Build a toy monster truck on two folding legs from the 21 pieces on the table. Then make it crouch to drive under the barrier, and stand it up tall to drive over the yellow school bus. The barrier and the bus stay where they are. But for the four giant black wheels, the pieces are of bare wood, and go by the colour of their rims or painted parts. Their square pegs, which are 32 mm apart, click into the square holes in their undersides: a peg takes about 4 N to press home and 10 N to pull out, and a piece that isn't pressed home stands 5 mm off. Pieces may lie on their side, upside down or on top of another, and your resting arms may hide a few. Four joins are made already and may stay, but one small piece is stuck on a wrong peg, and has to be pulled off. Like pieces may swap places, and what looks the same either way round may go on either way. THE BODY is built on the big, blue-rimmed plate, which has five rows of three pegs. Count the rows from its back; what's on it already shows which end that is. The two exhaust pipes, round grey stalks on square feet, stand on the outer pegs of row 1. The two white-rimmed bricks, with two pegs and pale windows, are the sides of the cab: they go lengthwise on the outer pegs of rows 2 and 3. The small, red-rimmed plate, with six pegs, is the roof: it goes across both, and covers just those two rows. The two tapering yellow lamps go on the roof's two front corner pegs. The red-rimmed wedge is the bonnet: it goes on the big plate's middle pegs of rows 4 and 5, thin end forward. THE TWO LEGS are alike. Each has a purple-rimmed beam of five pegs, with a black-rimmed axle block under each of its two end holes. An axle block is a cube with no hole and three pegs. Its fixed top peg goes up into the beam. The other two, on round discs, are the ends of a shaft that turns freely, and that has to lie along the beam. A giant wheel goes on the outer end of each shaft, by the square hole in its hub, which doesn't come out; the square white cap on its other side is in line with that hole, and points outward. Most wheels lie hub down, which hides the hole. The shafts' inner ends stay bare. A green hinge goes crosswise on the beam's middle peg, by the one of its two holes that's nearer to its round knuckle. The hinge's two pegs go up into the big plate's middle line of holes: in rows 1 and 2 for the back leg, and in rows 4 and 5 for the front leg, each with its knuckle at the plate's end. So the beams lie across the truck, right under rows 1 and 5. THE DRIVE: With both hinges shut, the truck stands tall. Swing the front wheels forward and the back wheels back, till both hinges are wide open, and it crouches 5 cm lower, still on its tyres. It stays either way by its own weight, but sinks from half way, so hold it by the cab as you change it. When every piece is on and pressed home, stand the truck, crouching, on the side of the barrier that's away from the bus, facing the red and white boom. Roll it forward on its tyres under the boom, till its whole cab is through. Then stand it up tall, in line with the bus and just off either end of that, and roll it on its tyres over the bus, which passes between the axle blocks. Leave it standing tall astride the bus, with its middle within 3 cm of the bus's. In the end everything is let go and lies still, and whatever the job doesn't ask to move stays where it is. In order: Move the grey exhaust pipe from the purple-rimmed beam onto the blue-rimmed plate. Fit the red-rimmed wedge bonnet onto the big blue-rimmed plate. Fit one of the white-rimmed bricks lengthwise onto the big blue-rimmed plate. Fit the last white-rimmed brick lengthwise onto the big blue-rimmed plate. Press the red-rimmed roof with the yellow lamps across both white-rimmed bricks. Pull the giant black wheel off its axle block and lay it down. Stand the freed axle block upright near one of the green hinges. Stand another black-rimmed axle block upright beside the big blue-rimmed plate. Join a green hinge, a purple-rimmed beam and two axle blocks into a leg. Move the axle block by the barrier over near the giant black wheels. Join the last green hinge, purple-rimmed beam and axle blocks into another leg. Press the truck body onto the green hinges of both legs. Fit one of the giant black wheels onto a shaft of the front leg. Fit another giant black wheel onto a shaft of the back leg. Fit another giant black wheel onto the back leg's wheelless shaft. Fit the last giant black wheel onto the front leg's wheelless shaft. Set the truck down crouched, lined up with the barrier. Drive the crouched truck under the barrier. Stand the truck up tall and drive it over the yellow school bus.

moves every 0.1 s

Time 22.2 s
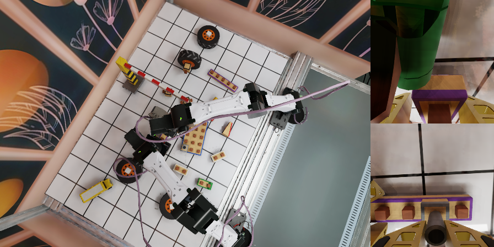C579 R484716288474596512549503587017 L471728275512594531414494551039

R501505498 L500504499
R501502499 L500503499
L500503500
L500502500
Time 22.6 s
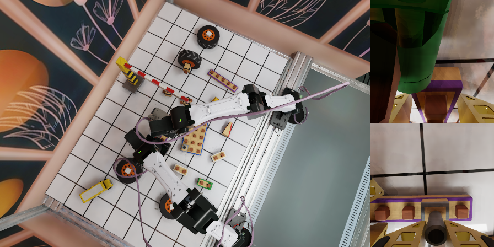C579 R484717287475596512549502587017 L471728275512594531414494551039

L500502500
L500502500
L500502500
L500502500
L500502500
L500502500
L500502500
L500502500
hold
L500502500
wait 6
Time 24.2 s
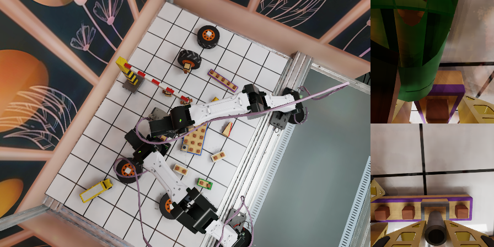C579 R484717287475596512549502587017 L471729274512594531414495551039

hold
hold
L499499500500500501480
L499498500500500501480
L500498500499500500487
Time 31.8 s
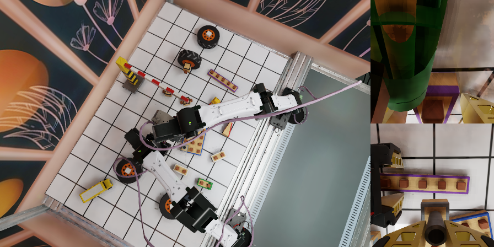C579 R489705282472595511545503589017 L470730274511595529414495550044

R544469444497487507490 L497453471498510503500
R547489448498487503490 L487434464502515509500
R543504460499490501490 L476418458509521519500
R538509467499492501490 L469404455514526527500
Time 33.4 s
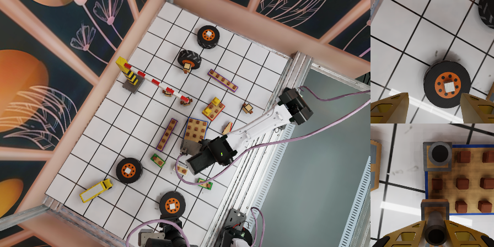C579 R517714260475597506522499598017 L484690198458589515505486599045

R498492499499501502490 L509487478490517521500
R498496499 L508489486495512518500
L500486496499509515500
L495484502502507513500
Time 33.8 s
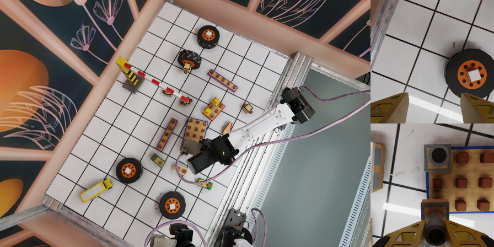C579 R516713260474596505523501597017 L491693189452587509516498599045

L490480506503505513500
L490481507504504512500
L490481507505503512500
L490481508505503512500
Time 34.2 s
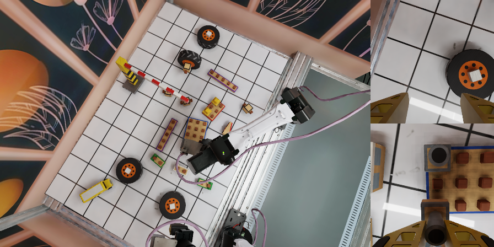C579 R516713260474596505523501597017 L490692189450586509518500598045

L491483507505503511500
L493488506504503508500
L496494505503502504500
R501502501 L498499504
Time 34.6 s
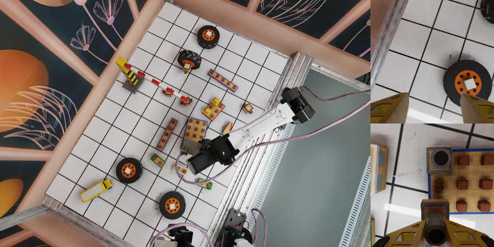C579 R516712259473596505523502597017 L488689190443581513520499598045

R501502501 L500501502
R501502501 L500501501
hold
hold
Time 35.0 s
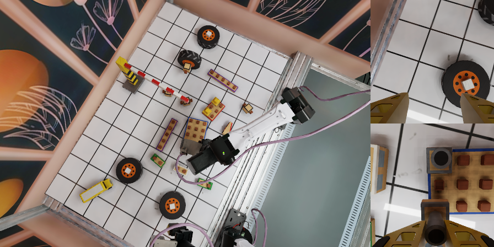C579 R516712259473596505523501597017 L488689190443581514521498598045

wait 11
R501504502500500501490
R501506504
R503507506
R502506507
R500502505
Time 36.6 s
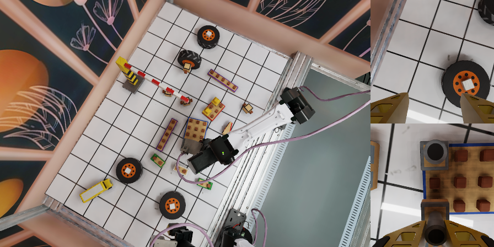C579 R517715260474596506523500597017 L488689190443581514521498598045

R498499504499501503490
R498497503499501503490
R499497504
R500497504
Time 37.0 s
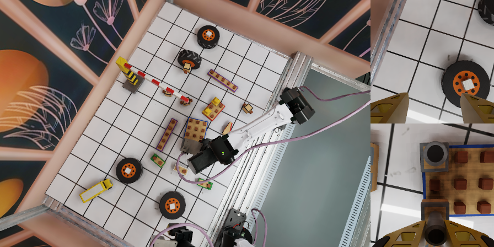C579 R517715260473596507523500597017 L488689190443581514521498598045

R500496503
R500495503
R499493502
R500493501
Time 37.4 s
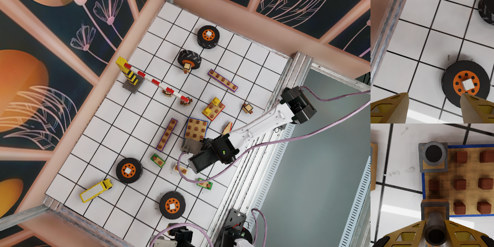C579 R517715261472596506523500597017 L488689190443581514521498598045

R499496500
hold
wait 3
R500506501500500498490
R501511501501500497490
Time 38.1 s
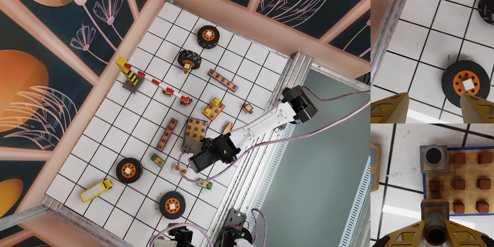C579 R517714261472596506523501597017 L488689190443581514521498598045

R501511500
R502511500
R502511499
R502511499
R502511499
R502511499
R502510499
R502510499
R502509499
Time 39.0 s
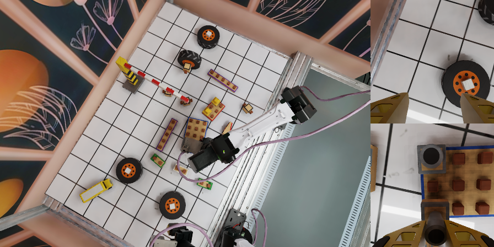C579 R517715261472596506524500597017 L488689190443581514521498598045

R501506499
R501506499
R501501499500499500490
R500496498499499501490
R502496496
R503496494498499501490
R503497495
R502498496
R502498496
R502498496
R502498496
R502498496
R502498496
R502498496
R502498496
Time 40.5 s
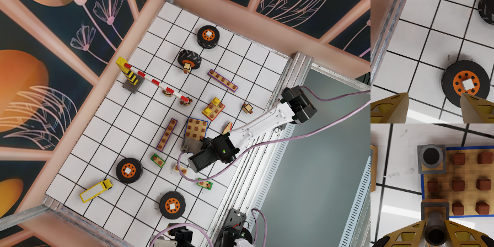C579 R517715261472596506524501597017 L488689190443581514521498598045

R502498496
R501497498499500500490
R500496500500500499490
R501495498499500500490
R502494495
R502494495
R502495495
R502495495
R502495495
R502495495
R502495496
R502495496
R501495497
R500495498
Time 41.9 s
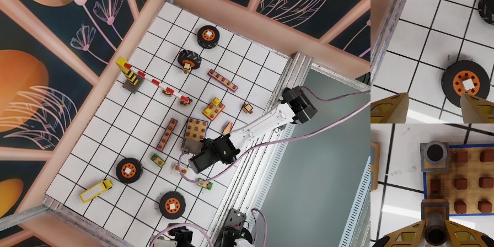C579 R517715260472596506523501597017 L488689190443581514521498598045

R499495498
R499495498
R499496499
R499497499
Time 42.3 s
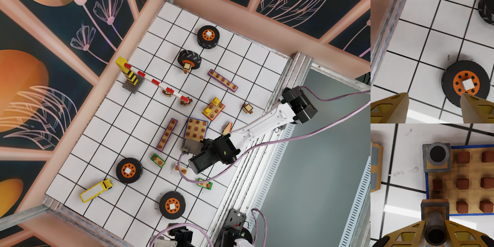C579 R517714260472596505524502597017 L488689190443581514521498598045

R500498500
R500498500
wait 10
R499498503
R499498505
R499498505
R499498505
R499498505
R499498505
R500499504
R500500503
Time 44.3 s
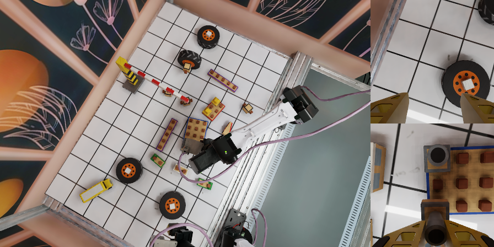C579 R517713260471596504524503597017 L488689190443581514521498598045

R501503503
R501504503
R501504502
R502504501
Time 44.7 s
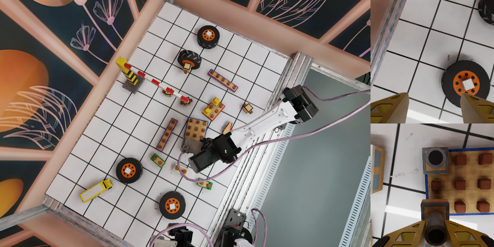C579 R517713260471596504524503597017 L488689190443581514521498598045

R502504501
R502503501
R501502500
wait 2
R501507500501500498490
R502513501502500497490
R502512500502500497490
R501512500501500497490
R501512500501500497490
R501512500501500497490
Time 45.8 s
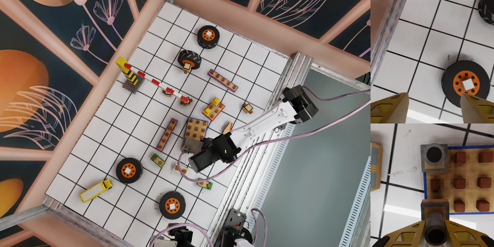C579 R517713261472596504523502597017 L488689190443581514521498598045

R501512501502500497490
R501512501502500497490
R501511501502500498490
R501510501
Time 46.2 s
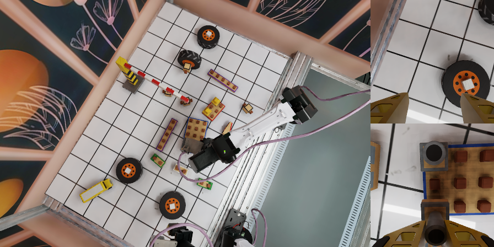C579 R517714261473596505523502597017 L488689190443581514521498598045

R500507501
R500505501
R500505500
R500505500
R500505500
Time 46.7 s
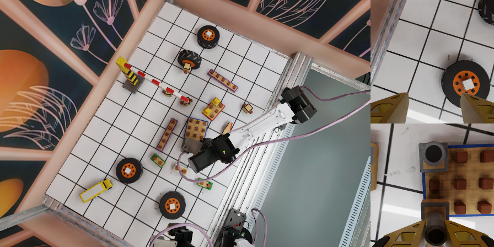C579 R517715261473596505523501597017 L488689190443581514521498598045

R501504500
hold
R500498500
R500498500
R504506502501500498490
R509514502501499496490
R516523505503498492490
R523532508504498488490
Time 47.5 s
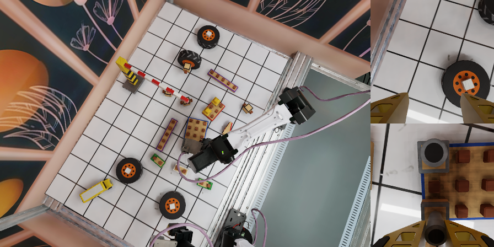C579 R517717261474596506523500597017 L488689190443581514521498598045

R529537510505498485490
R534543513506499482490
R534542513506499482490
R532540512506499483490
R516520506503499492490
R500501501500499501490
R500502501
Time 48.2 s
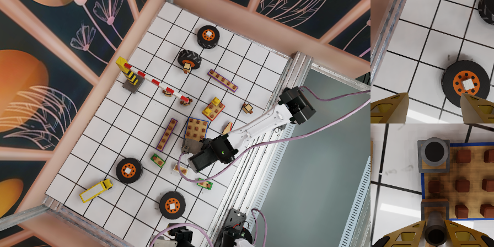C579 R517718261473596506522500598017 L488689190443581514521498598045

R502504502
R504505501
R504505502
R504505502
R504505502
R505505501
R505505501
R503503501500500499521
R500501500500500500521
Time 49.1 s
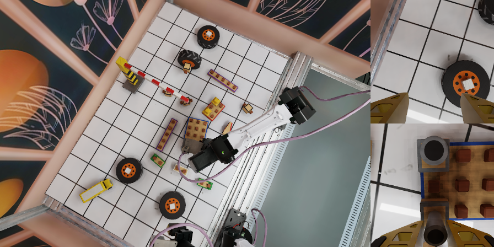C579 R518718261474596506522500598029 L488689190443581514521498598045

R500500499499500500516
R498498498
R510482502501500497500 L503491510503501496538
R522468506503500494500 L506481519506502492538
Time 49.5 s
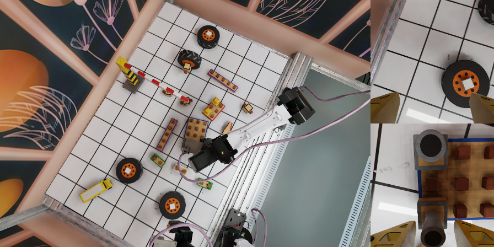C579 R519719262477597508522497598037 L488687191444582514521497598072

R518443507502500494500 L502470540509505489521
R508420505 L501468559512508488500
R499405514497500503500 L504475574513511485500
R499406529495501504500 L508481578513511484500
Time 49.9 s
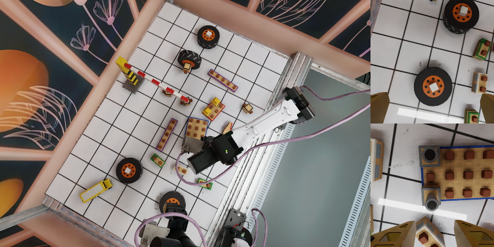C579 R518701263478597508522497598037 L485674209452584528532487594082

R505418551496503504500 L515488579512510482500
R506422563495505505500 L520491579510510482500
R508428569494505509500 L528495579508510482500
R508432567494505512500 L533498578506510481500
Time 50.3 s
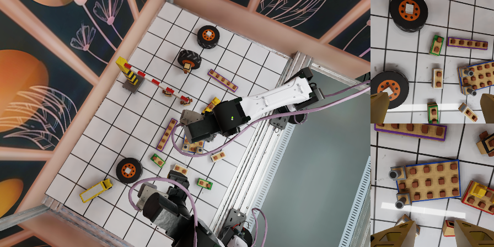C579 R516684283476597508531500595037 L489669235469586541543474587082

R513440569495504514500 L541502574504509481500
R519450570496504514500 L545506571502509481500
R526463571498504513500 L552511566499508480500
R528467569499505514500 L555514563497508480500
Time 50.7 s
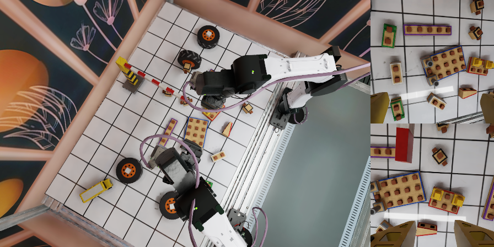C579 R524674310470595510541503591037 L501668259487588546549465580082

R531472566501505516500 L559520558494507481500
R532474564502505518500 L562525553492506481500
R538479561505505519500 L565531546488506482500
R540482559507505519500 L566536541486505483500
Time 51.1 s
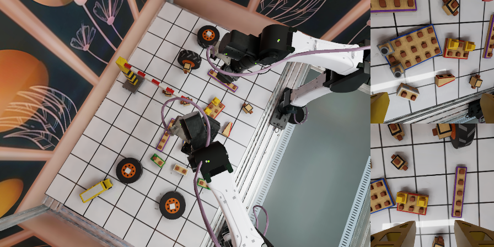C579 R539673333466593516552504585037 L519674279504591541553463577082

R545488553509505519500 L566544533482505484500
R546492550511505519500 L566550527479504485500
R545499540513505517500 L561559517475503488500
R540502534514505516500 L558565510473503490500
